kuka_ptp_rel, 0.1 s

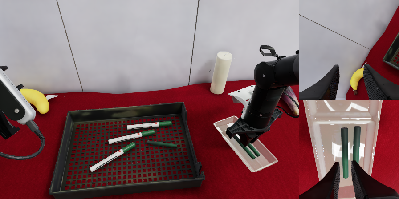R joints 3 115 -68 -4 48 -11, 351 -279 45, -2 0 -100, 33 -94 -1, 16. L joints -10 59 -35 26 1 34, 337 249 312, 92 -18 -34, -38 -47 -79, 34. Camera -16 6 570, 73 -4 -69, -8 -100 -3

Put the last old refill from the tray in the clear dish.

R: PTP_REL {A1 2.00, A2 -0.19, A3 -0.90, A4 0.28, A5 0.36, A6 -1.71}
R: GRIP(15.0)
L: GRIP(34.0)
